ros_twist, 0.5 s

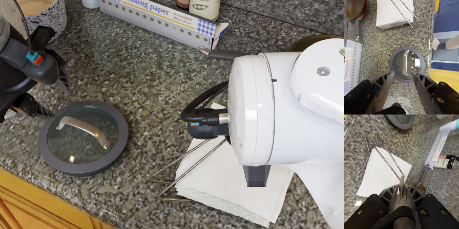R 530 -41 156, 53 18 -83, 77 30 56, 11. L 482 242 141, 27 -21 -94, -96 3 -29, 39. Camera 184 -76 602, 58 24 -78, 38 -92 0

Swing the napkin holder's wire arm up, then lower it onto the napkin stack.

right_twist: {linear: {x: 0.066, y: -0.066, z: -0.077}, angular: {x: 0.39, y: 0.46, z: -0.04}}
right_gripper: {position: 0.006}
left_twist: {linear: {x: 0.000, y: 0.000, z: 0.000}, angular: {x: 0.00, y: 0.00, z: 0.00}}
left_gripper: {position: 0.040}
